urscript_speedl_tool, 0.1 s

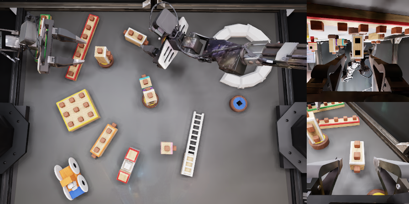R -17 659 291, -77 49 41, 47 -1 88, 55. L -206 634 240, 96 27 -4, 5 -1 100, 50. Camera 712, 0 99 14, 100 0 0

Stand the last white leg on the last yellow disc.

speedl(in_tool([-0.009, 0.000, 0.068, 0.00, 0.00, 0.00]), a=5) # right
rq_move(0) # right
speedl(in_tool([0.000, 0.000, 0.000, 0.00, 0.00, 0.00]), a=5) # left
rq_move(28) # left
